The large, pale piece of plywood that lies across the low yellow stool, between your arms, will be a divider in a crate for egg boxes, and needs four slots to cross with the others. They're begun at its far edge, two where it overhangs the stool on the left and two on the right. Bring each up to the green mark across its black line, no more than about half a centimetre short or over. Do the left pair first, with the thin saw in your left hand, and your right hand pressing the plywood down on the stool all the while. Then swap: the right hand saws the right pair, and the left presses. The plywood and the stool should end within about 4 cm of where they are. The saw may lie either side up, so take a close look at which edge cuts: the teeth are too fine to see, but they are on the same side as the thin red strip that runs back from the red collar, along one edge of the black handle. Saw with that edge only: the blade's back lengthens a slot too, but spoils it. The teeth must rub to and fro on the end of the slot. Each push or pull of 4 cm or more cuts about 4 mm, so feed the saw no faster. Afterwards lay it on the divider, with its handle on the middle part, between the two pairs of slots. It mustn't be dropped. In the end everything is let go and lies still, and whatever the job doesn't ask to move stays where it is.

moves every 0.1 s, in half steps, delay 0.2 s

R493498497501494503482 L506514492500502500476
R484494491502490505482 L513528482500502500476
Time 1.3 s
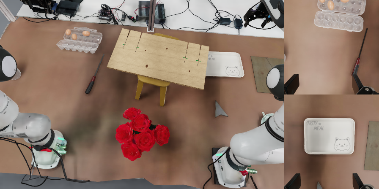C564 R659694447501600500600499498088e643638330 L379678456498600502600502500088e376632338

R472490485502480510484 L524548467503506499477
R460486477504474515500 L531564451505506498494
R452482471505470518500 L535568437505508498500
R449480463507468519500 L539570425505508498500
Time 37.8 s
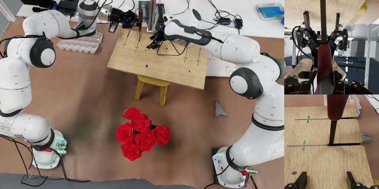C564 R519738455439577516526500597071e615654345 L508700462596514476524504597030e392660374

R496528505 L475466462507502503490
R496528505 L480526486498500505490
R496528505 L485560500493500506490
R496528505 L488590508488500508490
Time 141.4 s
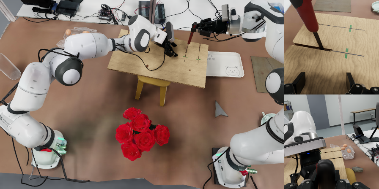C564 R577699450405527517522514597031e639637327 L563737440573568501501501400071e424674366

R500502496 L504528502
L504528502
L504528502
L504528502
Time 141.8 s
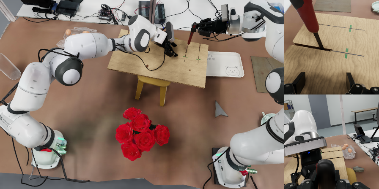C564 R577699450405527517521513597031e640637327 L563737440573568501501501400071e424674366

L504528502
R500500487 L504528502
R496500474 L504528502
R496500470 L504528502
R495498467 L504528502
R495464463504502500490 L504528502
R494430460510502498490 L504528502
R493402457514502498490 L504528502
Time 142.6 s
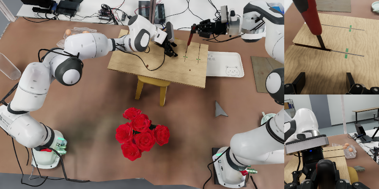C564 R576700448405527516520512597031e639636325 L563737440573568501501501400071e424674366

R492388455517502497490 L504528502
R493388448517502497490 L504528502
R493392444517504497490 L504528502
R498454466505504498490 L504528502
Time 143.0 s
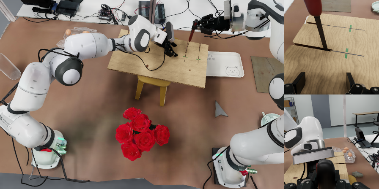C564 R575685445405527518520503598031e638633318 L563737440573568501501501400071e424674366

R502514490495504502490 L504528502
R506544507488504501490 L504528502
R505576518483504503490 L504528502
R504588524482504505490 L504528502
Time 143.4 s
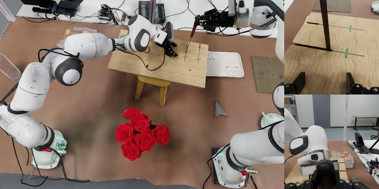C564 R575680441406527519520500598031e638631313 L563737440573568501501501400071e424674366

R502568521485502504490 L504528502
R501572518485502504490 L504528502
R500572515484502506490 L504528502
R499552513487502505490 L504528502
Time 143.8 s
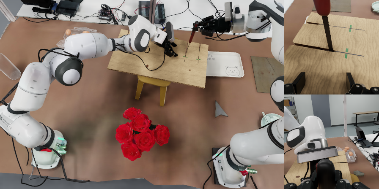C564 R576693443405528517520507598032e639633319 L563737440573568501501501400071e424674366

R494500499497502503490 L504528502
R490448484506502501490 L504528502
R487406474513502500490 L504528502
R486382467518502499490 L504528502
